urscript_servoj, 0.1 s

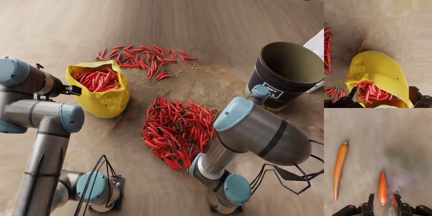R joints 52 -88 130 -132 -90 -98, 405 -444 64, 0 1 -100, -87 50 0, 36. L joints 84 -131 113 -101 -87 -5, 321 417 422, 48 0 -88, 0 100 0, 87. Camera -157 36 1031, 56 -2 -83, 1 -100 3
servoj([0.9104, -1.5276, 2.2653, -2.3076, -1.5686, -1.7040]) # right
rq_move(151) # right
servoj([1.4744, -2.2910, 1.9766, -1.7547, -1.5212, -0.0870]) # left
rq_move(2) # left

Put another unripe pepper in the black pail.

servoj([0.9100, -1.4351, 2.3122, -2.4469, -1.5686, -1.7046]) # right
rq_move(152) # right
rq_move(1) # left
